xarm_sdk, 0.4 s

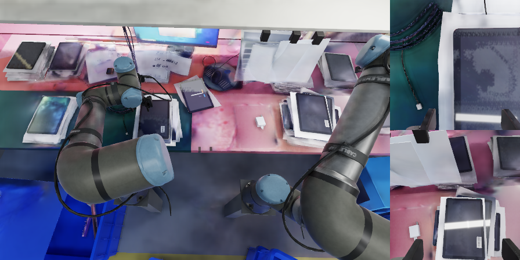R 358 -571 1284, 50 -1 -86, -2 -100 0, 88. L 370 309 918, 1 0 -100, 11 -99 0, 75. Camera -178 13 1790, 46 1 -89, 6 -100 2
right.set_servo_cartesian([358.0, -570.7, 1284.4, -179.9, -30.3, -1.3])
right.set_gripper_position(849)
left.set_servo_cartesian([370.3, 309.4, 918.3, 180.0, -0.3, 6.0])
left.set_gripper_position(727)

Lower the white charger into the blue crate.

right.set_gripper_position(850)
left.set_servo_cartesian([384.7, 149.3, 918.3, 180.0, -0.2, 7.6])
left.set_gripper_position(726)
